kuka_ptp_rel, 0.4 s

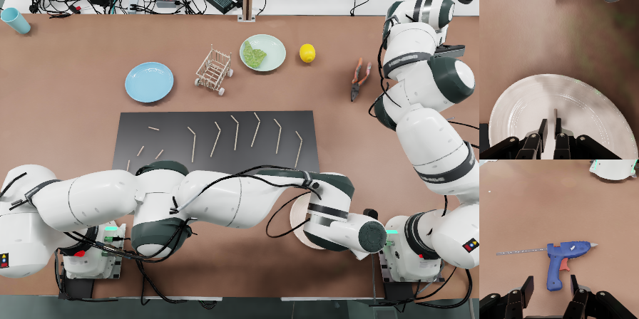R joints -145 -73 112 -77 37 76 133, 527 -657 93, -66 -15 -73, -22 98 0, 54. L joints -82 69 -20 -49 35 114 -8, 51 -267 25, 25 -3 -97, -96 12 -25, 15. Camera -105 33 1017, 36 0 -93, 1 -100 0

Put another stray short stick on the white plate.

R: PTP_REL {A1 0.00, A2 0.00, A3 0.00, A4 0.00, A5 0.00, A6 0.00, A7 -0.05}
R: GRIP(53.9)
L: PTP_REL {A1 1.28, A2 -5.12, A3 -0.70, A4 -4.38, A5 -0.49, A6 -1.05, A7 0.10}
L: GRIP(15.5)
